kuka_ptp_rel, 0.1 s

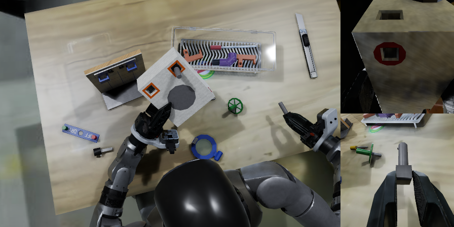R joints 58 -35 -34 -1 64 4 60, 78 -325 61, 88 26 -40, 7 -90 -42, 15. L joints -20 29 -37 -15 88 -7 30, 243 -48 184, 37 -80 47, 62 -16 -77, 60. Camera 100 19 931, 15 -8 -99, -46 -89 0

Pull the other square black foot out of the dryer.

R: PTP_REL {A1 -0.40, A2 -0.17, A3 -0.51, A4 1.37, A5 -0.87, A6 -0.39, A7 -0.76}
R: GRIP(0.0)
L: GRIP(18.7)
